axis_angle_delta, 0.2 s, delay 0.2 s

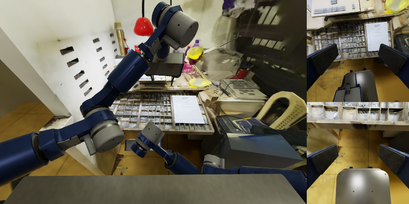R 409 45 -61, 52 0 -86, 0 -100 0, 86. L 580 -48 236, 50 -8 -87, -16 -99 0, 86. Base. Head 0 42. Camera 113 -2 513, 75 0 -66, 0 -100 -1

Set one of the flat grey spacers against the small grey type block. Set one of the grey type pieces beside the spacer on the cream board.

right position: 0.0 0.0 0.0; rotation: 0.54 -0.23 -0.81 0.1
left position: 0.0 0.0 0.0
base: 2.1 -0.2 0.0
